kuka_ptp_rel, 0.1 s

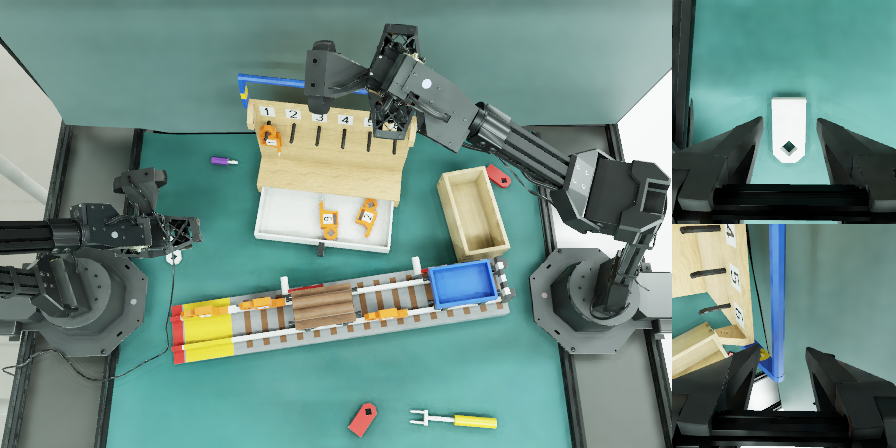R joints -21 19 -40 -31 98 -24, 263 -72 342, 51 -6 -86, 86 -10 51, 34. L joints 26 -19 67 24 41 -94, 120 338 34, 26 6 -96, 21 -98 0, 39. Camera -198 26 1035, 33 -2 -94, -1 -100 1

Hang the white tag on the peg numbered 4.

R: GRIP(33.9)
L: PTP_REL {A1 0.20, A2 0.75, A3 0.23, A4 0.56, A5 -0.95, A6 -0.51}
L: GRIP(37.4)
